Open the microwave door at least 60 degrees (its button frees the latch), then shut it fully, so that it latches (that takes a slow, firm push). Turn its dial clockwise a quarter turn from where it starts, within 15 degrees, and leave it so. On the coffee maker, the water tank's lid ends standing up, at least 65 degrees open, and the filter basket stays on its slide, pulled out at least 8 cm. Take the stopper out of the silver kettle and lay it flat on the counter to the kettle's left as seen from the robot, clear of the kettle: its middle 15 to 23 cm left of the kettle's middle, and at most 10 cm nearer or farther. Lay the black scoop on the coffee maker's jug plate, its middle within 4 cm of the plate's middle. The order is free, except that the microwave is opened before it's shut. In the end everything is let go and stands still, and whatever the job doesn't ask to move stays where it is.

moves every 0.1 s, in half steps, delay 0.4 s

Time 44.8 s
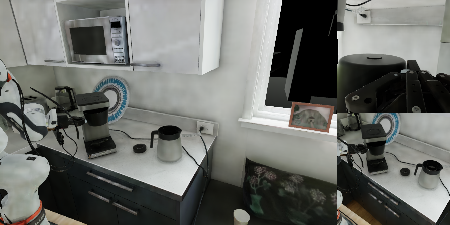C521 R379607504578518560439503579001e353519376

R406484498505520496500
R410482508504520495500
R413482514502522497500
R415468541501520496500
R418454563499516494500
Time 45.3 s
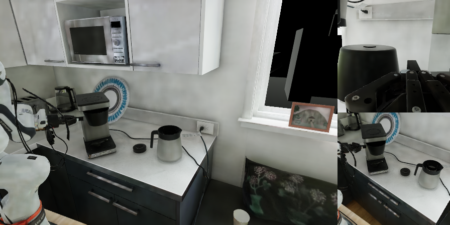C521 R367603501580514558442500581001e351519377

R427442585499514494500
R432438597498512496500
R453454583498508496500
R472474562497506498500
R487490540497506498500
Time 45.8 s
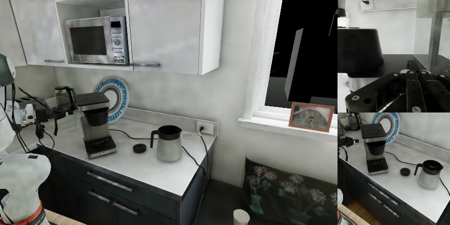C521 R354595506584509553447498585001e349520388

R495494526497506498500
R498494522498504496500
R500492520
R501492518
R499492517
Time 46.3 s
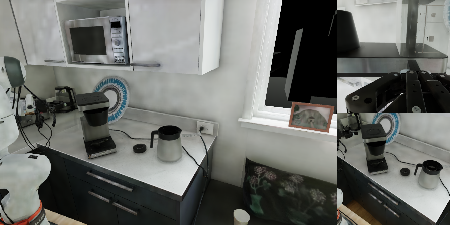C521 R346586520586508550450499586001e348522400

R499496512
R497498508
R496502505
R496502502
R496502502
